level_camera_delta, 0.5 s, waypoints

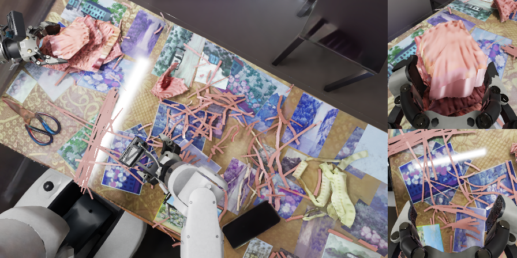R -117 748 -34, -55 78 31, 58 8 81, 113. L -393 796 293, 93 30 21, 23 -1 -97, 94. Camera 879, 0 100 5, 100 0 0

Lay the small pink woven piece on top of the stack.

R499501499500501500501 L498512508500500500494
